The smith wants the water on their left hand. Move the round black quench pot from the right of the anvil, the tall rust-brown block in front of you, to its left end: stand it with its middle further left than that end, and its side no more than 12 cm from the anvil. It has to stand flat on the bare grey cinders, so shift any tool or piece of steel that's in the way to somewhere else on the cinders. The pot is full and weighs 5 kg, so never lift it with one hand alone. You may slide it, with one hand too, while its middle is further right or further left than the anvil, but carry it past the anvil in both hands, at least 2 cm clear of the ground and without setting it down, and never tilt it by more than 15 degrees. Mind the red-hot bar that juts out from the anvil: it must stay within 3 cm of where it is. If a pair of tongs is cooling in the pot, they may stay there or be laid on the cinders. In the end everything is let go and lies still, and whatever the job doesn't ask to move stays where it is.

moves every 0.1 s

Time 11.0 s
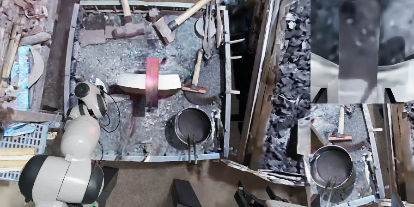C586 R583657198507587548598503481090e540614054 L421790279498600499497501600075e438636206

L502506502
L502506502501502498500
L502506502501502498500
L503506502501502498500
L503506502501502498500
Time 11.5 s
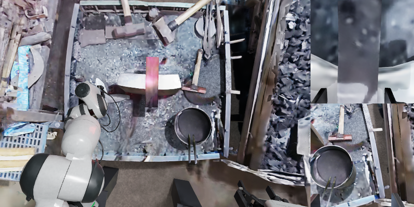C586 R583657198507587548598503481090e540614054 L421791279498600498497501600075e438637207

L503507502501502498500
L502509502501502498500
L500500500500500500500
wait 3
L500497500
L500494500
L500495500
L500495499
L500495499
L500495499
L500495499
L500495498
L500495498
L500495498
L501496498
L501496498
L500497497
L500498496
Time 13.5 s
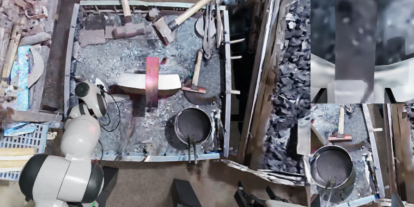C586 R583657198507587548598503481090e540614054 L422790280499600499497501600075e438636207

L499499495
L499499496
L499500496
L499499498
L500500499
